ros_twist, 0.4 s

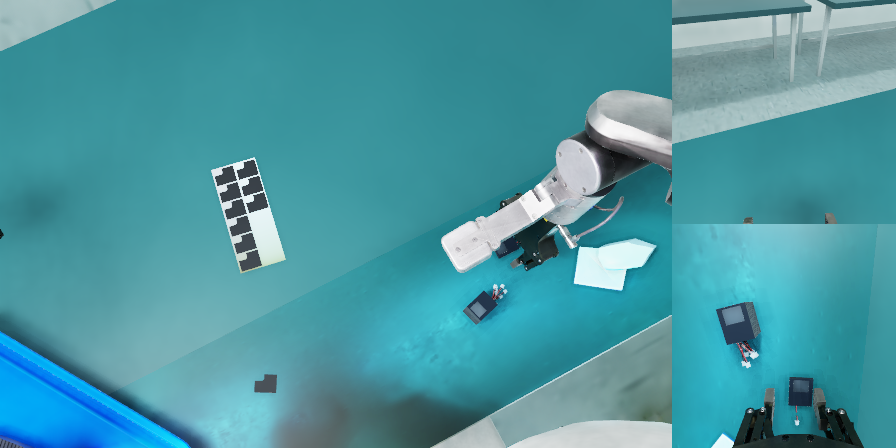R 300 -264 36, -2 20 -98, 100 5 -1, 37. L 569 326 156, 79 -24 -57, -27 -96 2, 69. Camera 178 42 976, 25 -12 -96, -43 -90 0

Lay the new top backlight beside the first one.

right_twist: {linear: {x: -0.071, y: 0.092, z: 0.046}, angular: {x: 0.01, y: -0.02, z: 0.24}}
right_gripper: {position: 0.038}
left_twist: {linear: {x: 0.000, y: 0.000, z: 0.000}, angular: {x: 0.00, y: 0.00, z: 0.00}}
left_gripper: {position: 0.069}
